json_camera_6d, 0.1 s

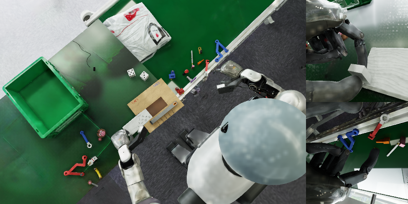R 383 -137 1170, -24 17 96, -66 -75 -4, 55, tips 96 90 104, 39 160 136, 15 103 70, -4 109 76, -20 105 68. L -137 191 1186, 14 6 99, 63 76 -14, 9, tips 90 -113 94, 40 -130 128, 15 -101 70, -3 -112 70, -17 -107 70. Camera 1236, -1 -18 -98
{"right": {"position": [0.383, -0.137, 1.170], "rotation": [-0.714, 0.637, -0.292, -0.657, -0.753, -0.035], "gripper": 0.055, "thumb": [0.096, 0.090, 0.104], "index": [0.039, 0.160, 0.136], "middle": [0.015, 0.103, 0.070], "ring": [-0.004, 0.109, 0.076], "little": [-0.020, 0.105, 0.068]}, "left": {"position": [-0.137, 0.191, 1.186], "rotation": [0.762, -0.644, -0.066, 0.633, 0.763, -0.135], "gripper": 0.009, "thumb": [0.090, -0.113, 0.094], "index": [0.040, -0.130, 0.128], "middle": [0.015, -0.101, 0.070], "ring": [-0.003, -0.112, 0.070], "little": [-0.017, -0.107, 0.070]}}

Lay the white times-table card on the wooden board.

{"right": {"position": [0.383, -0.137, 1.171], "rotation": [-0.713, 0.637, -0.292, -0.658, -0.753, -0.035], "gripper": 0.054, "thumb": [0.096, 0.090, 0.104], "index": [0.039, 0.161, 0.136], "middle": [0.015, 0.103, 0.070], "ring": [-0.004, 0.109, 0.076], "little": [-0.020, 0.105, 0.068]}, "left": {"position": [-0.141, 0.194, 1.186], "rotation": [0.757, -0.652, -0.052, 0.641, 0.755, -0.134], "gripper": 0.004, "thumb": [0.090, -0.113, 0.094], "index": [0.040, -0.130, 0.128], "middle": [0.015, -0.101, 0.070], "ring": [-0.003, -0.112, 0.070], "little": [-0.017, -0.107, 0.070]}}
